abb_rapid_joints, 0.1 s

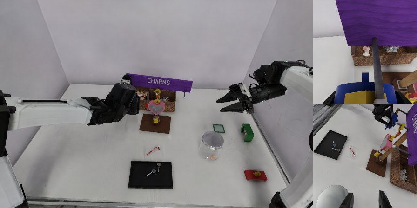R joints 0 99 90 -78 -60 -111, 320 -254 257, 2 87 -50, 92 18 35, 30. L joints -48 102 72 -5 -37 -22, 405 105 200, 88 -8 -46, -10 -99 -3, 68. Camera -163 -11 691, 75 0 -67, 2 -100 2
T_ROB_R: MoveAbsJ [0.1,99.0,90.1,-78.4,-59.9,-110.7], vmax, fine, tool0;
T_ROB_R: g_MoveTo 29.9;
T_ROB_L: MoveAbsJ [-47.8,102.3,72.4,-5.5,-37.1,-21.6], vmax, fine, tool0;
T_ROB_L: g_MoveTo 67.9;

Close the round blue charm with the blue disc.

T_ROB_R: g_MoveTo 29.5;
T_ROB_L: MoveAbsJ [-47.8,101.9,72.3,-4.3,-36.6,-21.2], vmax, fine, tool0;
T_ROB_L: g_MoveTo 55.0;
